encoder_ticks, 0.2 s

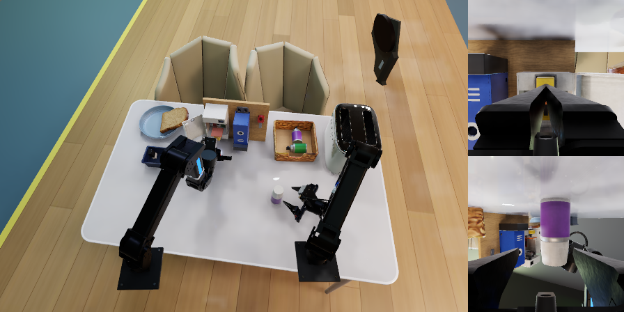R joints -30 153 32 49 -76 -74, 258 -247 73, 58 76 -29, -80 60 -1, 71. L joints -27 159 71 69 -16 -7, 509 52 84, 92 -18 -34, 19 98 0, 0. Camera -191 -28 1101, 54 0 -84, -4 -100 -3
1706,3785,2407,2600,1188,1207,71,1745,3852,2855,2828,1868,1963,0

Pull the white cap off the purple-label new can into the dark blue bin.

1714,3808,2428,2552,1175,1160,72,1745,3852,2855,2828,1868,1963,0
